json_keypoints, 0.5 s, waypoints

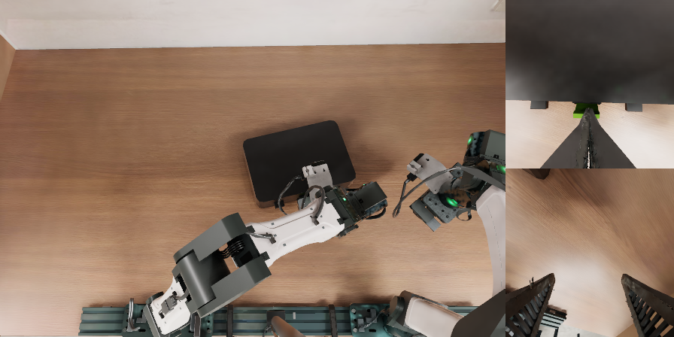R 252 -342 119, 18 -6 -98, 63 -76 16, 94. L 271 -81 63, 48 11 -87, 24 -97 1, 0. Camera 38 45 886, 35 2 -93, 0 -100 -2
{"right": {"points": [230.8, -334.7, 237.0, 215.9, -298.7, 110.0, 287.9, -384.8, 128.1]}, "left": {"points": [213.5, -94.0, 167.3, 273.6, -90.4, 63.0, 268.7, -71.0, 62.8]}}

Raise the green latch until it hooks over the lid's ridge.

{"right": {"points": [230.6, -334.6, 236.9, 215.7, -298.4, 109.9, 288.2, -385.0, 128.2]}, "left": {"points": [228.1, -90.1, 155.8, 286.3, -84.5, 50.5, 281.8, -65.0, 51.0]}}
